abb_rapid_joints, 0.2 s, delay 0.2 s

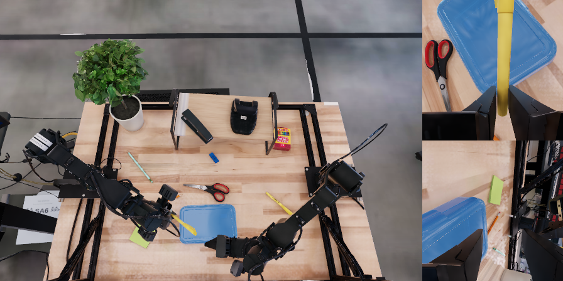R joints 41 115 72 7 40 -67, -244 4 137, 10 88 -46, 0 46 89, 32. L joints -32 83 56 -33 -17 6, -147 139 140, -1 -55 -83, -83 47 -30, 8. Camera -291 14 1051, 42 -1 -91, -1 -100 1
T_ROB_R: MoveAbsJ [41.0,115.3,71.6,6.9,40.0,-67.0], vmax, fine, tool0;
T_ROB_R: g_MoveTo 31.6;
T_ROB_L: MoveAbsJ [-31.9,83.1,56.2,-33.2,-17.2,5.9], vmax, fine, tool0;
T_ROB_L: g_MoveTo 7.8;

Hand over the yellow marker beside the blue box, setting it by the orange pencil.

T_ROB_R: g_MoveTo 31.9;
T_ROB_L: MoveAbsJ [-29.5,83.5,60.6,-44.1,-12.0,-9.8], vmax, fine, tool0;
T_ROB_L: g_MoveTo 0.0;
